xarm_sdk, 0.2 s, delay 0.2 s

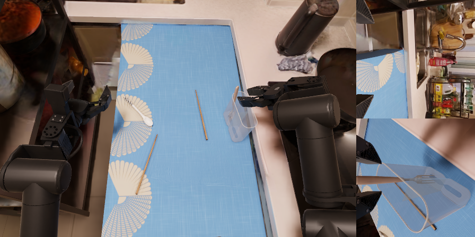R 562 -291 172, 47 43 -77, -64 77 4, 47. L 591 214 204, 95 -17 -27, -17 -99 3, 108. Camera 148 -1 843, 44 -8 -89, -3 -100 7
right.set_servo_cartesian([562.3, -291.1, 171.6, 177.3, 39.5, -141.9])
right.set_gripper_position(370)
left.set_servo_cartesian([590.9, 213.6, 204.5, 174.4, -74.5, -4.3])
left.set_gripper_position(850)

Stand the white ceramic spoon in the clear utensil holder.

right.set_servo_cartesian([549.8, -301.9, 204.6, 177.4, 39.5, -141.9])
right.set_gripper_position(381)
